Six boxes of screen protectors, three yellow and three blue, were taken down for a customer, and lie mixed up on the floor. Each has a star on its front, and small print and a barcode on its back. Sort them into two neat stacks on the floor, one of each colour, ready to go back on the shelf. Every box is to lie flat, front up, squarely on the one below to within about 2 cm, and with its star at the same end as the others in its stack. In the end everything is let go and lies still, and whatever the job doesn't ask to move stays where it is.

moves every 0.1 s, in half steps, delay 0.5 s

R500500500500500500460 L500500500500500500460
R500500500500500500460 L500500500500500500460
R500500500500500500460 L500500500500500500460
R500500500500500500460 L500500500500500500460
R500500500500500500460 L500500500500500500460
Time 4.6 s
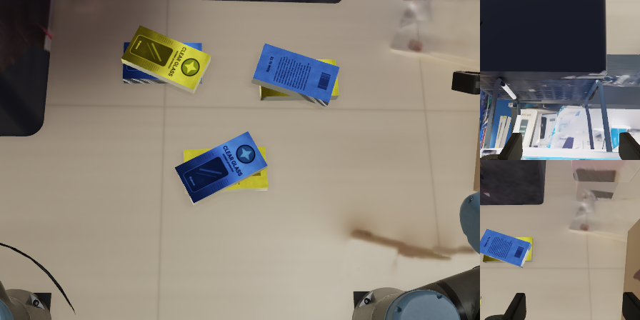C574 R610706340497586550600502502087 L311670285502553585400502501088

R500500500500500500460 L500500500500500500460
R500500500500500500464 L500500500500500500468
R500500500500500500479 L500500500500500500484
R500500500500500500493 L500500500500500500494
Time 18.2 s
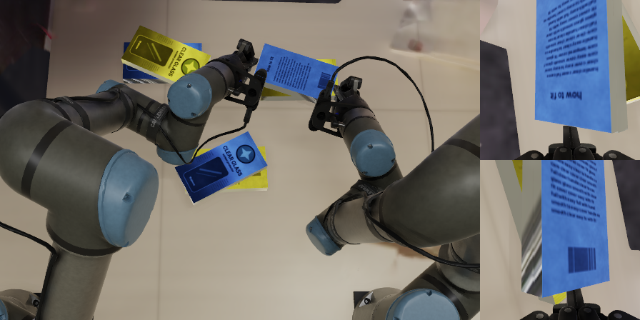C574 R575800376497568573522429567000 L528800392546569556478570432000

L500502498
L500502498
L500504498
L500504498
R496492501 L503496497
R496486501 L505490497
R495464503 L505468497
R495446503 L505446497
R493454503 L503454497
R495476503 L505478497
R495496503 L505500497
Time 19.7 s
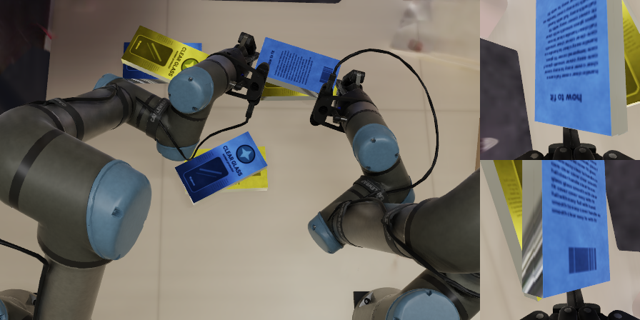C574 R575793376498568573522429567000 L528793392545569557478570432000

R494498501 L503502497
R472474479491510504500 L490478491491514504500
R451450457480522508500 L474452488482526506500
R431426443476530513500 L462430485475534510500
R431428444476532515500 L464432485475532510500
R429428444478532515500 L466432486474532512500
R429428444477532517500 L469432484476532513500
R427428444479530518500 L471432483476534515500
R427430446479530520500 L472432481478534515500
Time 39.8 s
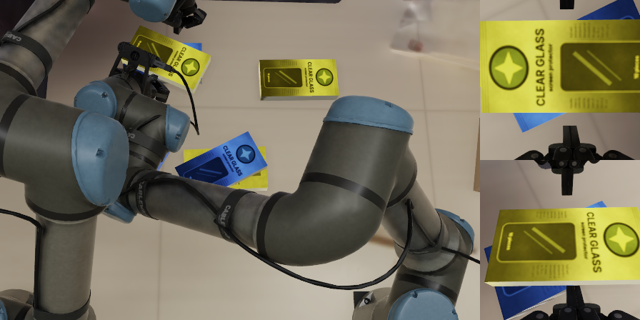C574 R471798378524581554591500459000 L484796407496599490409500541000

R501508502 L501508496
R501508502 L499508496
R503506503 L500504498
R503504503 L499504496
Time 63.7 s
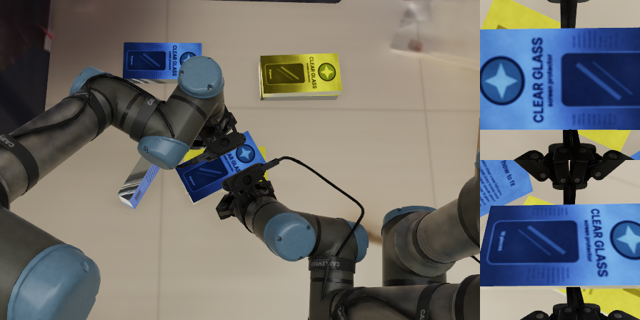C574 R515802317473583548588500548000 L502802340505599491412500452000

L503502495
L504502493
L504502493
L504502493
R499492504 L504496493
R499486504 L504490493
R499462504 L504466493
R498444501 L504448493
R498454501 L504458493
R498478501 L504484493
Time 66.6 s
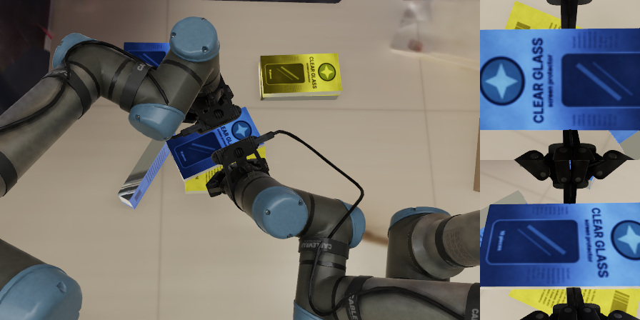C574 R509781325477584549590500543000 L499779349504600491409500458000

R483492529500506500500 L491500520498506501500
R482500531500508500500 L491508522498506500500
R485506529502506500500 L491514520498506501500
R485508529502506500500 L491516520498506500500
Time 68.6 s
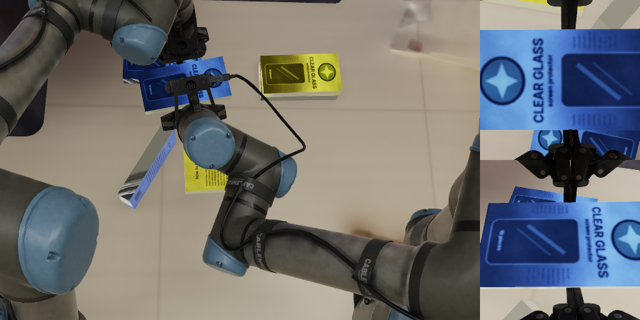C574 R491779353489584553598499522000 L486777379501600491402499478000

R487516528502506500500 L492522517498506500500
R487514528502506500500 L491522519498504500500
R487514528502506500500 L491522519498506500500
R487514530500506500500 L491524519498506501500
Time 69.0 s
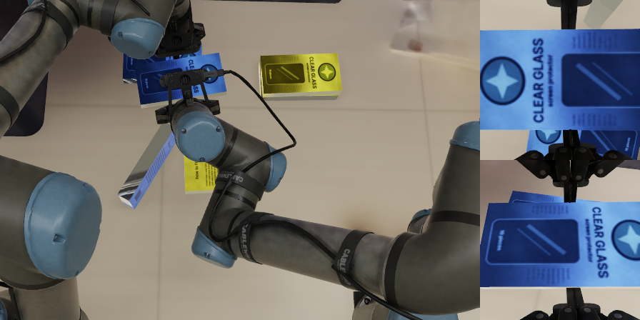C574 R489782357490584553598500519000 L484780383501600491402500481000

R487516530500506500500 L491524519498506501500
R487516530502506500500 L491524519
R487514528502506500500 L492522517498506500500
R487514528502506500500 L491522519498506500500
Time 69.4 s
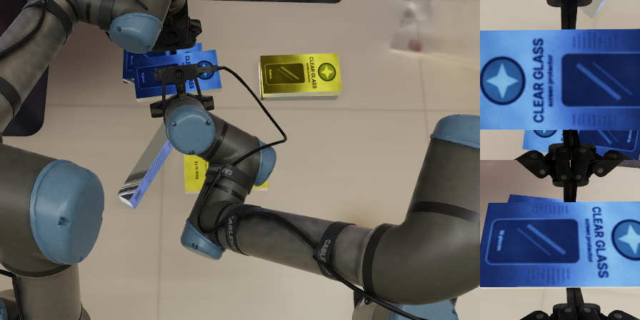C574 R486785361491584554599500516000 L482784387501600491401500484000

R487514528500506500500 L491522519498506500500
R489516528500506500500 L491524519498504500500
R487516528502506500500 L491524519498506500500
R487516528502506500500 L491524519498506500500
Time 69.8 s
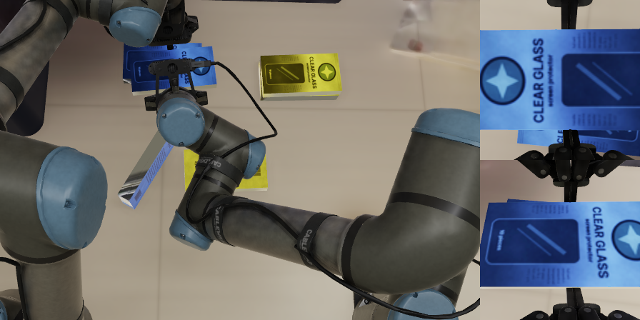C574 R483789366493584554599500513000 L480787392501600491401499488000

R487514530502506500500 L491524519498506500500
R489514530500506500500 L491522519
R489514528500506500500 L492522517498506501500
R490516526500506500500 L492524517498506501500
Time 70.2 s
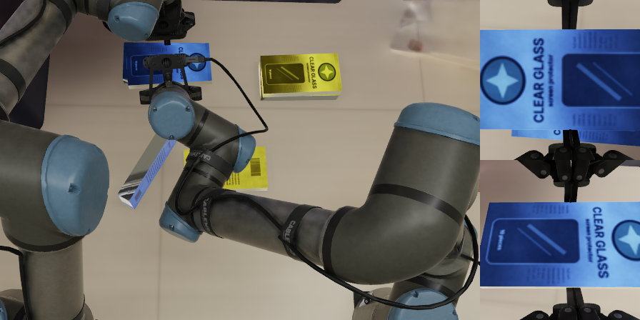C574 R481792370495584554600500510000 L479790396501600491400500491000

R490518526502506500500 L492526517496506501500
R489518528502506500500 L490526516498504500500
R490518526502506500500 L492524517
R493516519 L494524509498504500500
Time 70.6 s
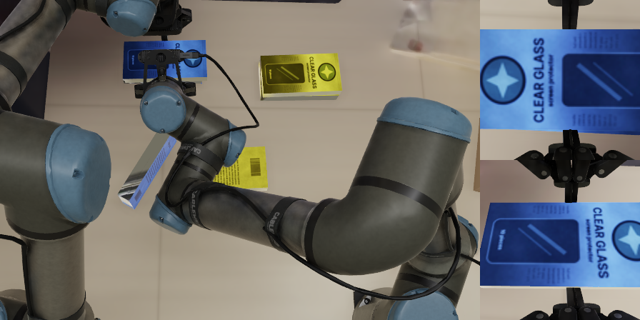C574 R478795374497584554600500507000 L477793400501600491400500494000

R499516512 L498524501
R503514507 L499522496
R503514507 L501520496
R503510505 L501518494
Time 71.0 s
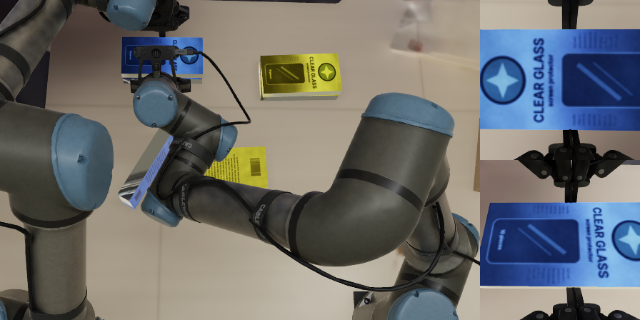C574 R476798377498584555600500504000 L475796404500600490400500497000

R503508503 L501516496
R504504499 L500512498
R505502497 L502510500
R503498488 L502504509
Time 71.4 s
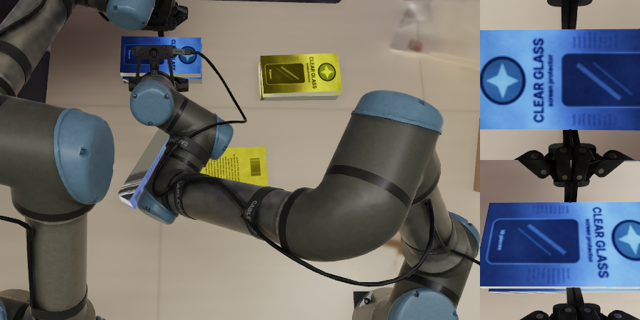C574 R474801379499584555600500502000 L475799406500600490400500499000

R502496484 L500500516
R499494485 L501500515
R502462492 L499468506
R500428498 L500434500
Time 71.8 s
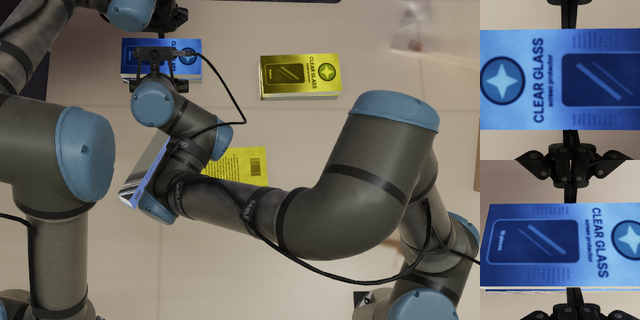C574 R475803379499584555600500502000 L475801406500600490400500499000

R500436500 L500440500
R500470500 L500472502
hold
hold
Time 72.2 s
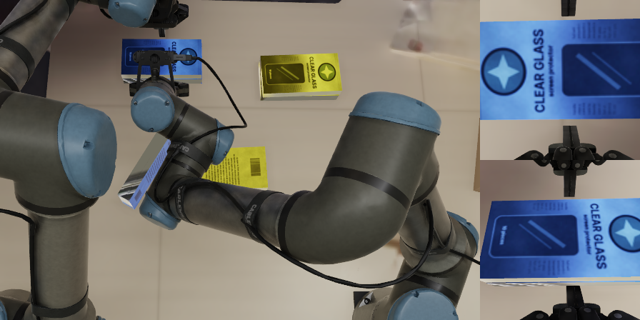C574 R475802377499584555600500502000 L475801408500599490400500499000

hold
hold
R511482478492500515500 L511484480492498515500
R523466456485500529500 L522468458485498529500
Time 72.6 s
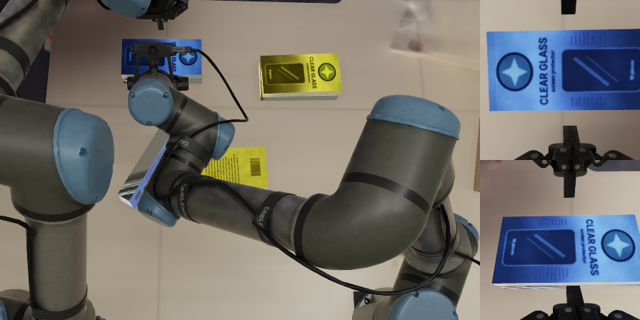C574 R475794377499584555600500502000 L475793408500599489400500499000

R533452440480498540500 L534456444480496540500
R532452442481496539500 L532460442478496540500
R534452442482494539500 L532460444478494540500
R534454442482494539500 L530458443478494540500
R523470462488496526500 L521474464488494526500
R510486482493498513500 L510488482495498513500
L503502497
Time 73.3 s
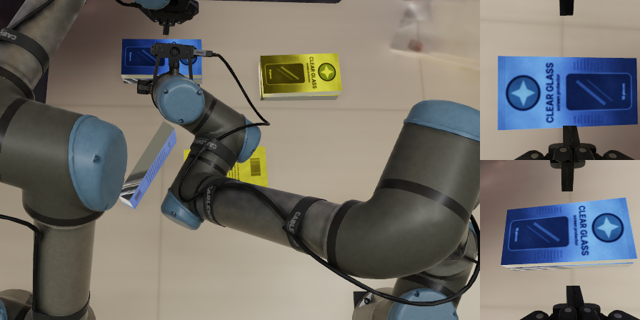C574 R478789371486586549599515502000 L478788402486597482401485498000

hold
hold
hold
hold
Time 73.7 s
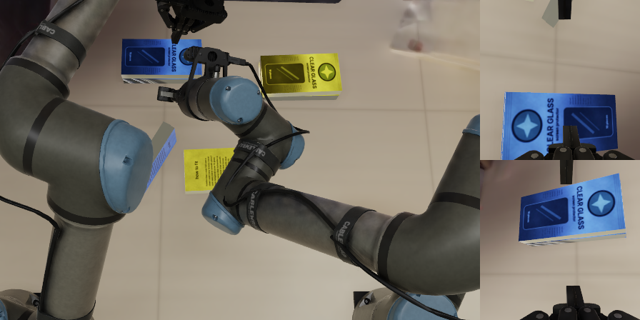C574 R484781360465585538593537502000 L483781393465588469408462497000

hold
R501504496
R503514486499498504500
R507532471498498510500
R512546451497496514500
R520560435494496515500
R527562422492494517500
R537560412491494520500
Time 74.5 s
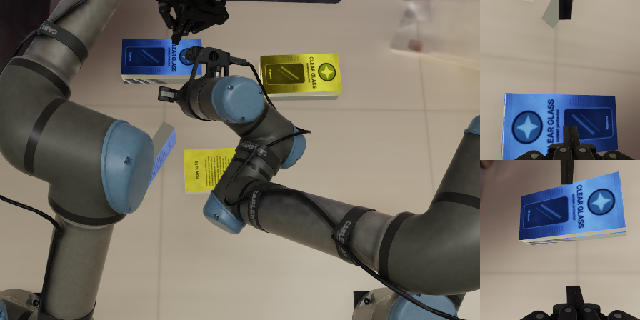C574 R484781360464585538592538502000 L483781392464588469408461498000

R545552404491494522500
R555544398491494522500
R561532397491492520500
R567520399491492520500
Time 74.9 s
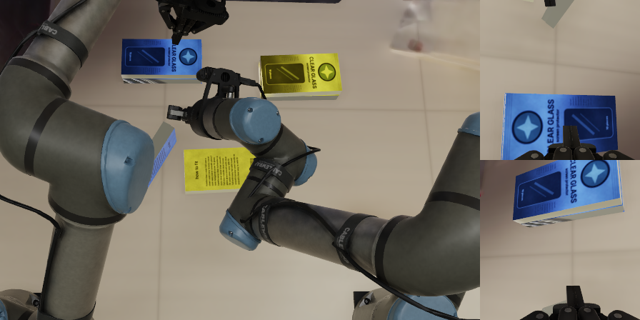C574 R487789351455582535589546503000 L483781392464588469408461498000

R566508405491492519500
R561500416490492516500
R552492430493492513500
R542492446494494509500
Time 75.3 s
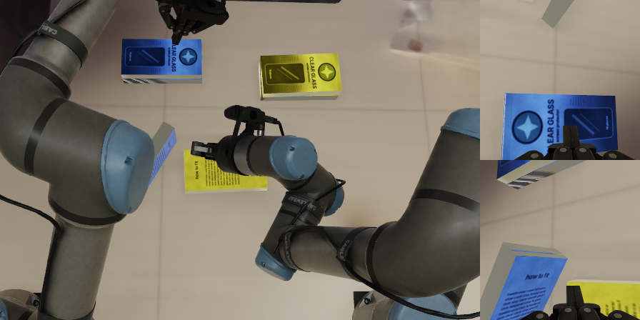C574 R496797334443577528581559504000 L483781392464588469408461498000

R526494467497498505500
R512500484
R503502497
hold
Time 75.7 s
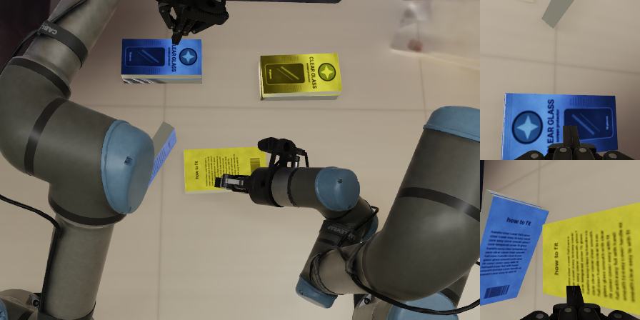C574 R507798317433571521573568504000 L483781392464588469408461498000

hold
hold
hold
hold
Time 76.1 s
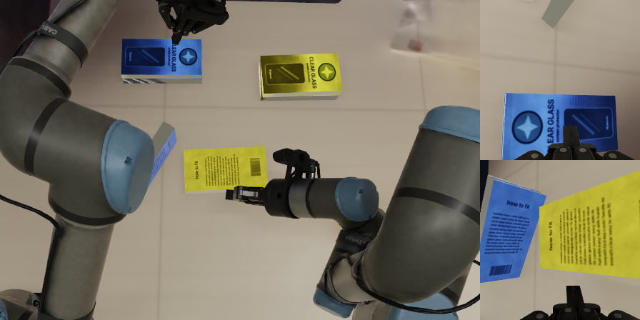C574 R512797312430569519570571504000 L483781392464588469408461498000

hold
L515510479495498503500
L554534427487492513500
L600564357479486526500
L623578303476482542500
L615574285478482550500
L590556305482486549500
L554534367490492535500
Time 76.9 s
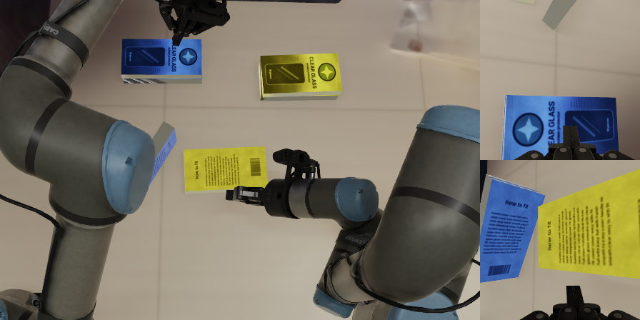C574 R512797312430569519571571504000 L484781392463588469408461498000

L523514438496498516500
L506504485
hold
hold
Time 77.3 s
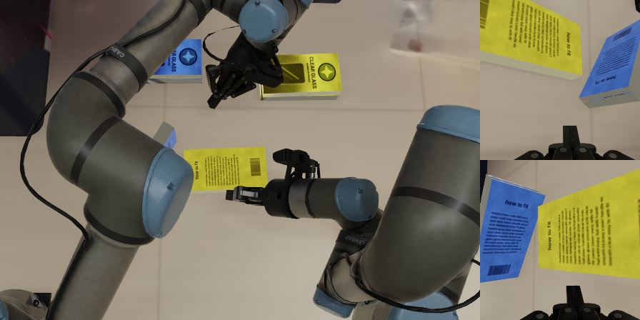C574 R512797312430569519571571504000 L505795356447569452422437496000

hold
R500512498 L500510500
R500524498 L500522500
R500532498 L500532500
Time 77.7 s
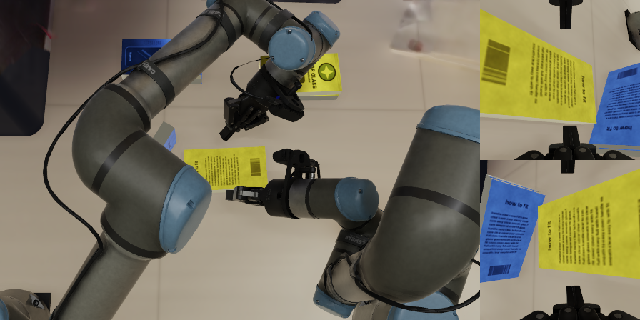C574 R512797312430569519571571504000 L510798344440561448430429496000

R500532500 L500536500
R500532500 L499536498
R500526500 L499530498
R501518502 L499522496
R501512504 L501516496
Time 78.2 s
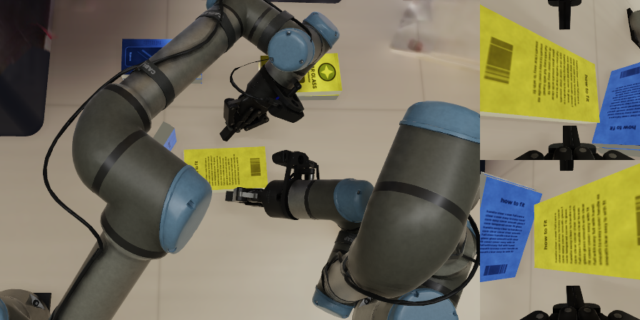C574 R512800311430569519571571504000 L510800344441562449429429496000

R500508508 L500514492
R500506510 L500512490
R499502512 L499508487
R500502510 L501502488
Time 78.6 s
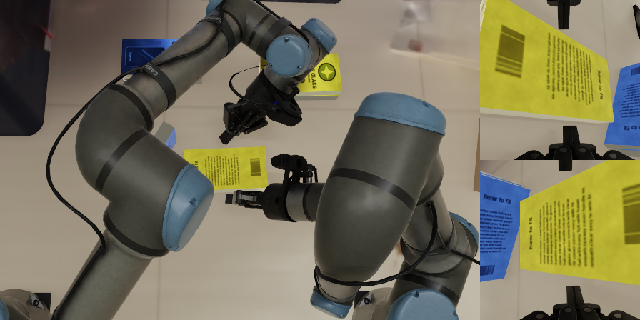C574 R512805311430569518571571504000 L510805344441562449429429496000

R500500508 L500500490
R499498506 L502498492
R499498506 L501500496
R499498506 L501498496
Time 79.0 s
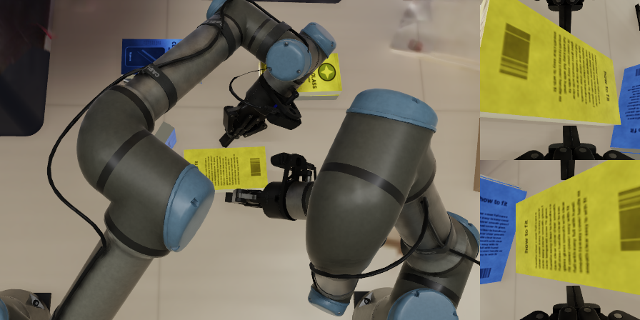C574 R512806313430569519571571504000 L510807343440562449430429496000

R501490504 L501492496
R501482504 L501482494
R501460504 L501462494
R501446504 L501448496
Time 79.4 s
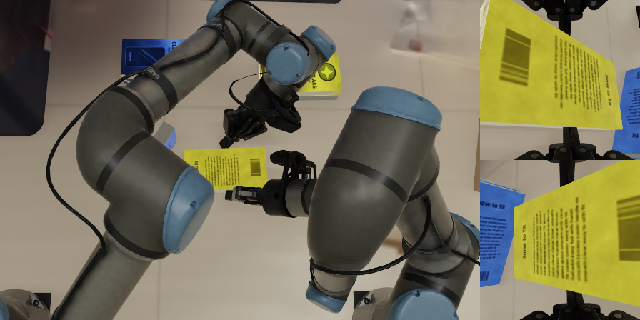C574 R512807314430569518571570504000 L510807341440562449430429496000

R501456504 L501460496
R501480504 L501482496
R501498504 L501498494
R501498504 L501500494
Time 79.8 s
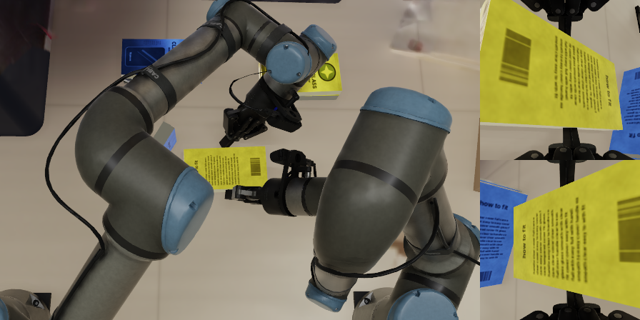C574 R512805314430569518571570504000 L510806341440562449430429496000

R501498504 L501500494
R501498504 L501500496
R501498504 L501500496
L501500496
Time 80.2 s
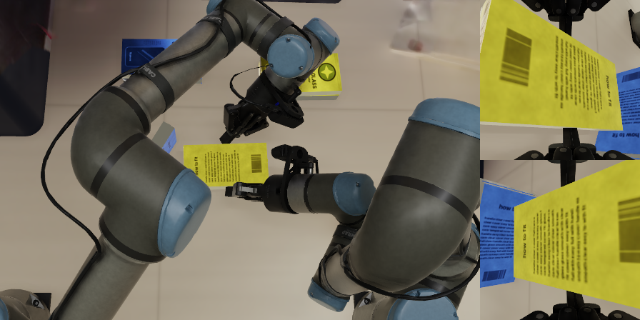C574 R512799314430569518571571504000 L510800341440562449430429496000

R510488509504496484500 L506490499499494485500
R520478513504490468500 L512480503501490469500
R524464518506488458500 L513470505502486457500
R524466518505488460500 L515472506502486455500
R524468518508488459500 L515474506504486458500
R524468518510488459500 L515474506504486458500
R523470518510488459500 L515474506506486458500
R523472518512488460500 L515476506506486456500
R523474518512488460500 L515478506508488457500
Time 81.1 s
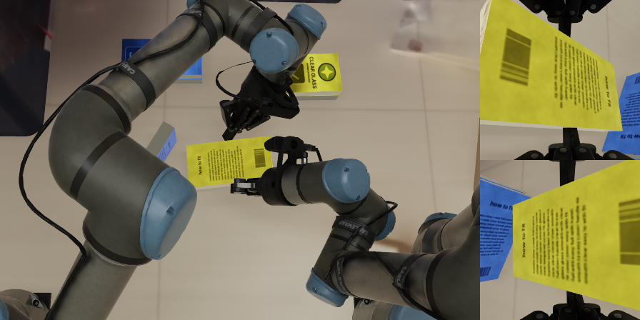C574 R515796315444582515583555509000 L512797343456573447418444491000

R523472518512488460500 L516480504508488459500
R523474518512488460500 L517482506510488459500
R523476518514486460500 L517482506510486459500
R523478518516486461500 L517482506512486458500
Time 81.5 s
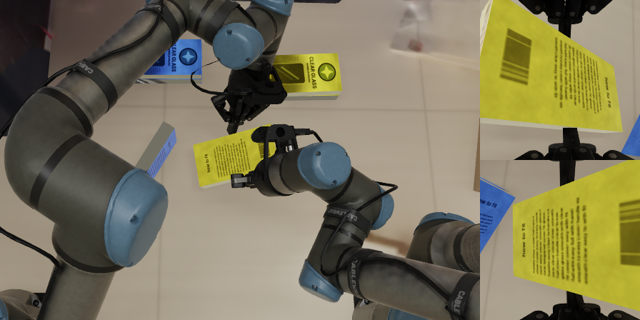C574 R520792318467593515593531518000 L514792345482583447407468481000

R523480518516486461500 L516484504512486458500
R521482517516488461500 L516486504514488458500
R521486517516488461500 L515488506514488460500
R520488519517488463500 L517490506514488460500
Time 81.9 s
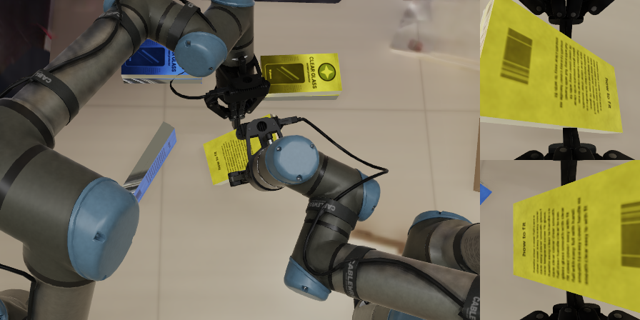C574 R525788320491598520596503527000 L517788347509588453404495473000

R522490520518486461500 L517492506514488460500
R522492520519486461500 L518494504516488461500
R521494517519486463500 L516496504515488462500
R511496513513492479500 L510498500510492474500
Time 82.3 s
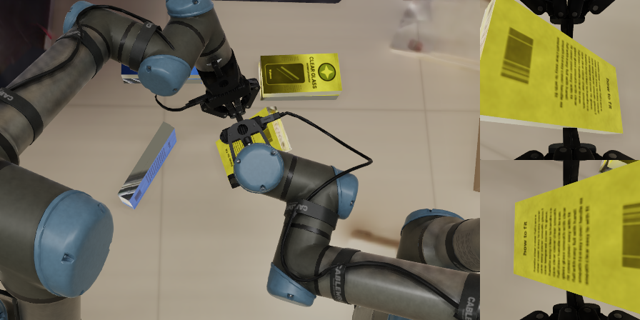C574 R529785323514595528591476534000 L520786348536585462409523466000

R507498512513492480500 L510500500509492478500
R509500513513492480500 L510502502511492478500
R511500513516490475500 L512504501512492474500
R508504510512494482500 L508510500509494481500
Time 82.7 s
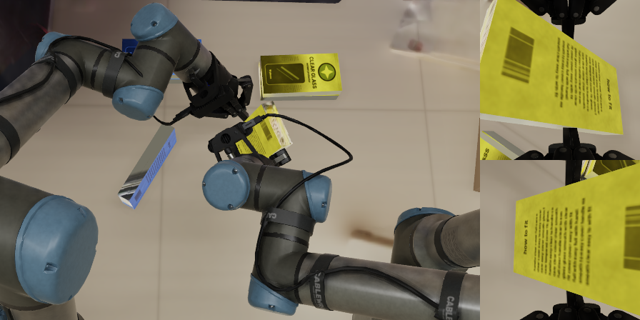C574 R534784326534585540578451538000 L522784350558577474421548463000

R504506507509496488500 L507512497505496487500
R503508507506496491500 L505514497502496490500
R501504506505496495500 L505510497500498492500
R499502504 L503506497
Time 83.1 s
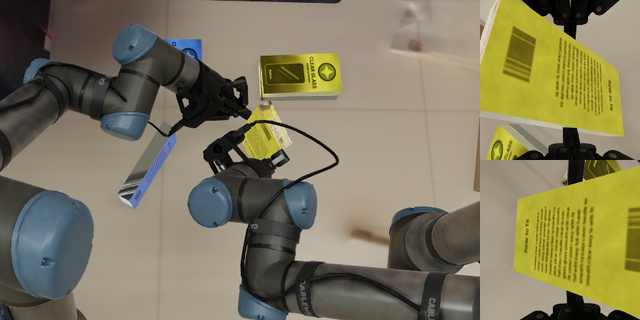C574 R537784327544576548568437537000 L524784351571569484431563463000

R497500503 L503504497
R497504503 L501508494
R497506503 L501510494
R497508503 L501512494
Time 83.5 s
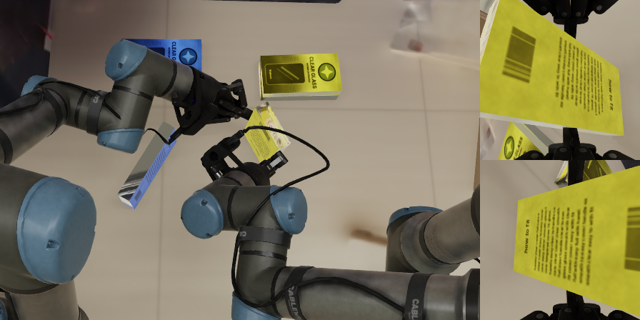C574 R538786328549569553561430536000 L525786352577563489438570465000

R497504503 L503508497
R497504503 L503508497
R498504501 L501508496
R498504501 L501508496
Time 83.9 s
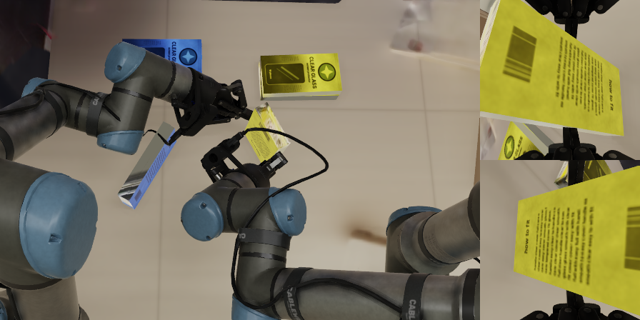C574 R538787328549569554561429536000 L525787352578562490439571464000

R500502500 L500506498
R500500498
L500502500
R501498496 L498502501
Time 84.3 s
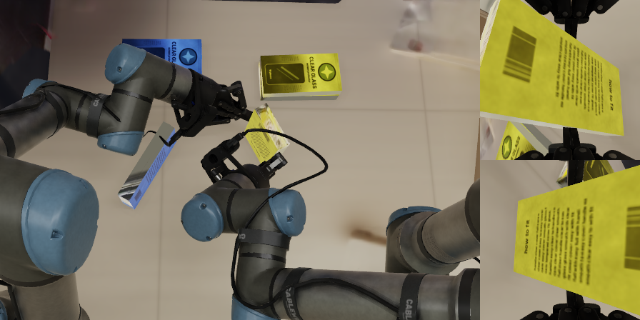C574 R538788328549569554561429536000 L525788352578562490439571464000

R503498497 L497502505
R503498495 L497502505
R503500495 L496502507
R503500495 L497502505
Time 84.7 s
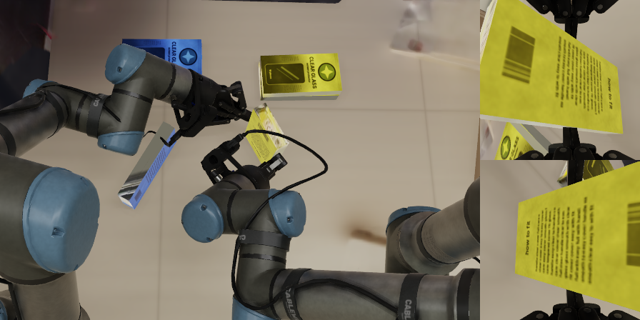C574 R538788328549569554561429536000 L525788352578562489439571464000

R505500495 L496502507
R505500495 L497502505
R503500495 L497502505
L497502503
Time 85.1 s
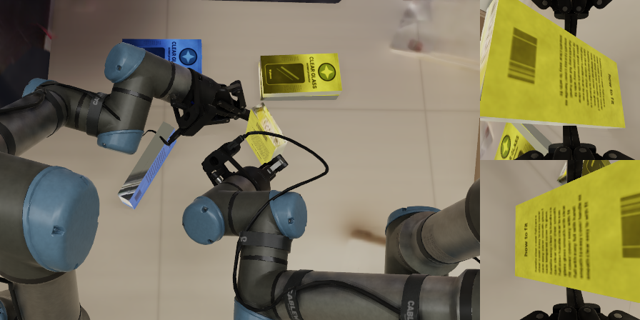C574 R539788327548569554561429535000 L525788353578562489439571464000

hold
hold
hold
hold
